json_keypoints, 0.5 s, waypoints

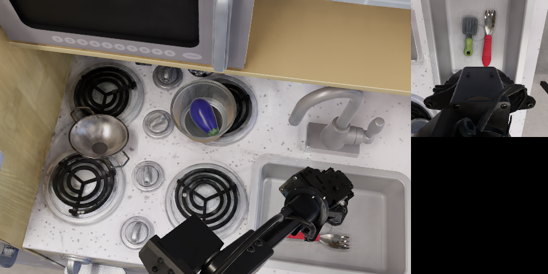R 271 -212 73, 8 -1 -100, -100 1 -8, 34. Camera 72 -85 821, 37 5 -93, 12 -99 0
{"arm": {"points": [261.0, -211.5, 192.9, 297.8, -212.4, 75.6, 244.3, -212.0, 71.1]}}

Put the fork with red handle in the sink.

{"arm": {"points": [262.2, -212.9, 194.2, 296.2, -212.6, 75.9, 241.9, -212.3, 72.8]}}
